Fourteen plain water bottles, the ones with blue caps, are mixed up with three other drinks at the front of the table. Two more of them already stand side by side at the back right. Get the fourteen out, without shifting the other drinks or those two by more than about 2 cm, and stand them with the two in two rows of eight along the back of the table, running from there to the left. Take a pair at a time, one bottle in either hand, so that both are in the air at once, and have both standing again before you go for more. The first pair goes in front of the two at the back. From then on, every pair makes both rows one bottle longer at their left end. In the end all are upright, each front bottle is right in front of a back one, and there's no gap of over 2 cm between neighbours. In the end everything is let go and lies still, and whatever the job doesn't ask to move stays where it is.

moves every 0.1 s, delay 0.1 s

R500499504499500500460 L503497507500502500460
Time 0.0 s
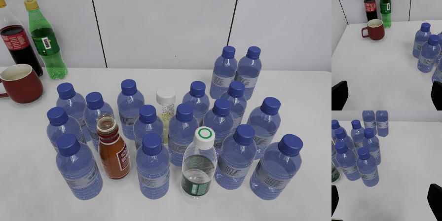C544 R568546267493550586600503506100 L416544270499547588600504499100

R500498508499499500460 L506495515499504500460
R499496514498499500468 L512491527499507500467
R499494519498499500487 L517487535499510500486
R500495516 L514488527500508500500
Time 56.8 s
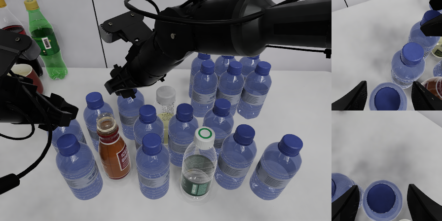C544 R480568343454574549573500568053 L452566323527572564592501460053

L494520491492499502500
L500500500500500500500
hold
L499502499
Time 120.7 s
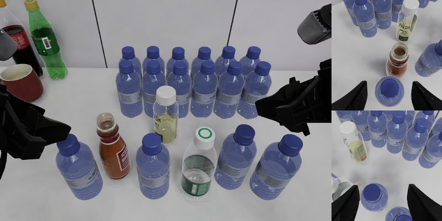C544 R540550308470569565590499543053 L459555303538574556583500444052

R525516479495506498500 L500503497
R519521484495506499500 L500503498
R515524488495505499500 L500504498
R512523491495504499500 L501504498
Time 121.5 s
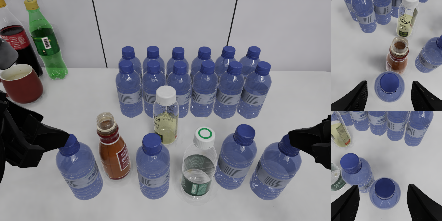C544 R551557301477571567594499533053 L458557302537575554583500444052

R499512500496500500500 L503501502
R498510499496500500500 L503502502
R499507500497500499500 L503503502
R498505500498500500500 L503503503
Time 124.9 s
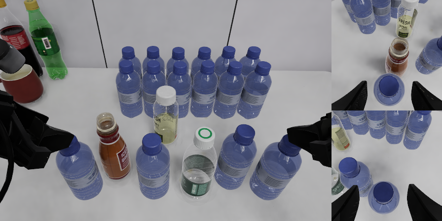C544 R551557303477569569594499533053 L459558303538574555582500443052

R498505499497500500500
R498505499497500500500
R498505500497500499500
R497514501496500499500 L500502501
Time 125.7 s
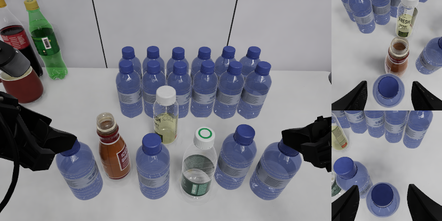C544 R551561304478570568595499532053 L460560303538575555582500443052

R497527499495499499500 L501508504
R498526498495499499500 L501508504
R498524497495500499500 L501508504
R499517497495500499500 L501508503
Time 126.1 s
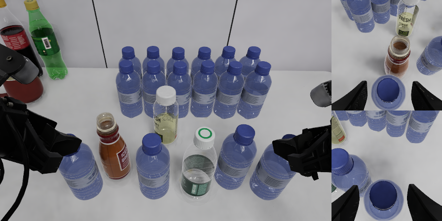C544 R550568305478571567594499533053 L461563304538575555582500443052

R499512497496500499500 L501508503
R499509497496500499500 L500507503
R498507498497500499500 L500507503
R498505499497500500500 L500507503
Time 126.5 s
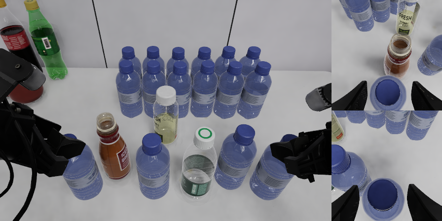C544 R550569305478572566595499532053 L461566305538575555582500443052

R498505499 L499505502
R497503500498499499500 L499505502
R497502501499499500500 L499505502
R497502501 L499504502
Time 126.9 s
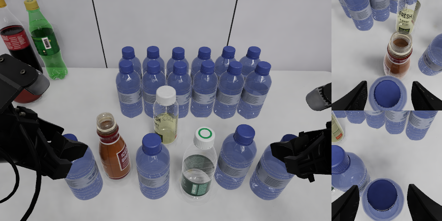C544 R550569305478572566595499532053 L461568305538574555582500443052

R497503501 L499502501
R497504500
R498504499
R498504499
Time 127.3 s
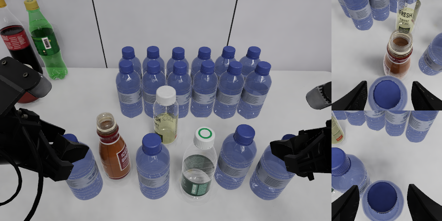C544 R550569306478571567595499533053 L462568305538574555582500442052

R498504499
R498504499
R498504499
R498505499
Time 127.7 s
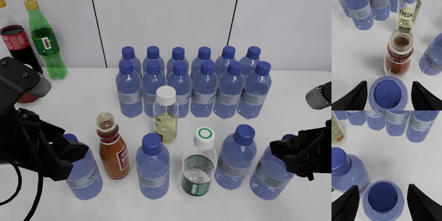C544 R550569306478571567594499533053 L461568305538574555582500443052

R498504499
R498504499
R498505499
R498504499
R498504499497500500460 L500500500500500500460
R498504499497500500460 L500500500500499500460
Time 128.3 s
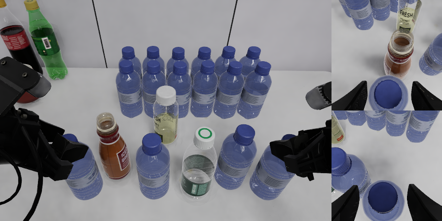C544 R550569306478571567594499533046 L461569305538574555582500443046

R498505499497500500472 L500500500500499500471
R498505499497500500482 L500500500500499500481
R498505499497500500482 L500500500501501500481
R498505499497500500482 L500500500501501500482
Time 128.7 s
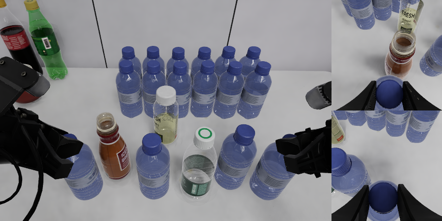C544 R550569306478571567594499533029 L461569306538574555583499444029

R498505499
R499504499
R498499502500500500490 L502495502502500499490
R498494504502500501490 L503491504503500499490
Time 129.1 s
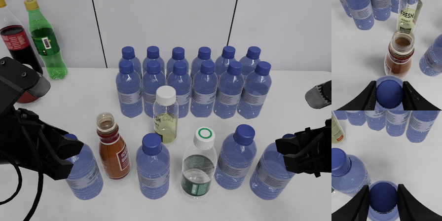C544 R550569306478571567594499533029 L461569305538574555582500443029

R500484504 L502483505503500498490
R502475503501501501490 L501474505504499498490
R507457503502503501490 L492463508504497499490
R513442505504506501490 L485451511504493498490
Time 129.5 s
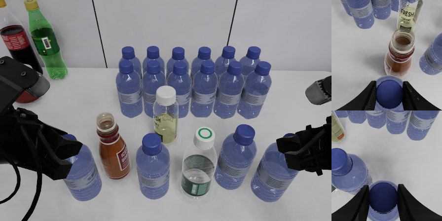C544 R550567306478573564595500533029 L461568305537575554583500444029

R512437507505505501490 L484451519505492497490
R509441508504504501490 L486458523506492497490
R506444508504503501490 L488464526506492498490
R504457506504502501490 L493470521505494498490
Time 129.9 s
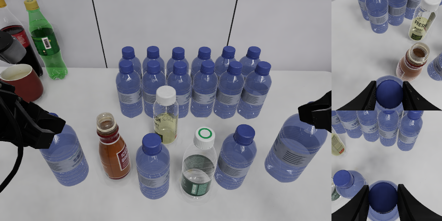C544 R553550307481573566596500528029 L455559309532575557587500451029

R499458506504500501490 L495474528505494498490
R494456508504498500490 L495476536504494498490
R490450510503496500490 L495476543505493498490
R491460509503497501490 L497476536505495498490
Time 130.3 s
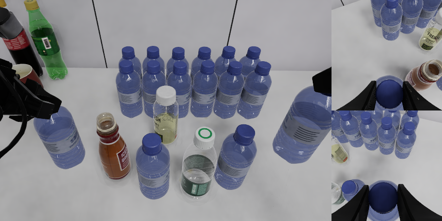C544 R552538309481572566596500528029 L452555317528575559591500458029

R484465509503495501490 L499477537506495498490
R476467509503492501490 L499478542505495498490
R470464510503490501490 L499478548505494498490
R478471508504493501490 L499478537506496498490
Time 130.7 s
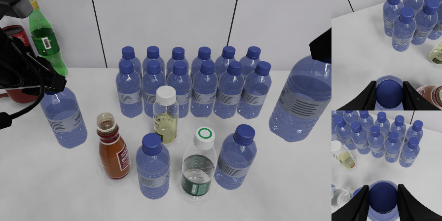C544 R547528313478573565594499533029 L451554328524576561593500463029

R474475508504492501490 L500479536506496498490
R467477508504491502490 L501479540506496498490
R460475510504489502490 L501478547506496498490
R469478508505492502490 L501478538506497498490
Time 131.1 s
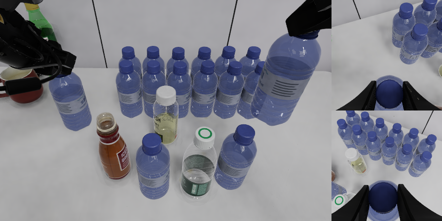C544 R538523315471572563591499542029 L451554340522575562594500467029

R471480508505493502490 L501480538506497499490
R471482507505493502490 L503481542505497499490
R467482508505492503490 L504481548505497499490
R476484506505494503490 L502480536506498498490
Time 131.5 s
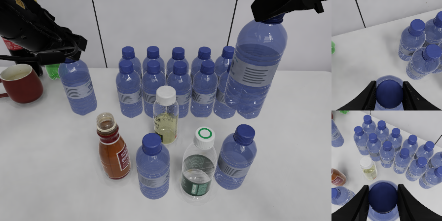C544 R528520318465572560586499551029 L451554352520575563595500470029

R480484506505495503490 L502481536506498498490
R480483506505496503490 L503483539506498499490
R478481506506495503490 L506483546506498499490
R479481505506496504490 L511488545507500498490
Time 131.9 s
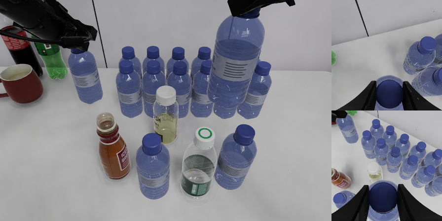C544 R522519320462571559584499555029 L452556363518576563596500472029

R482481505506496504490 L515492542507501499490
R486482504506497504490 L515491533506501499490
R491484503505498504490 L518493526506502498490
R494486502505499503490 L520494519506503498490
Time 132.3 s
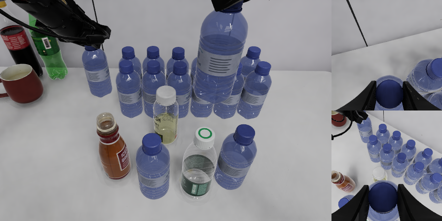C544 R517518321460571558582499557029 L455562375518576563596500472029

R495487502505499503490 L519493515507503498490
R496489501504499503490 L515492512507502498490
R496491501503499502490 L511488510507501498490
R497492502503500502490 L508486508507501498490
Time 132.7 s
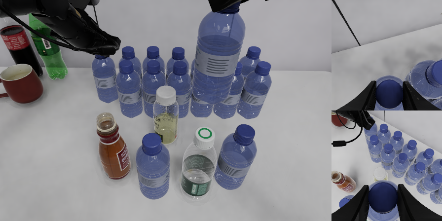C544 R517519321460571558582499558029 L459569377519577561595500470029

R497492501503500502490 L507488506506501499490
R497491501503499502490 L506488505505501499490
R497492500503499502490 L506491503503501499490
R498493500503499502490 L505493502
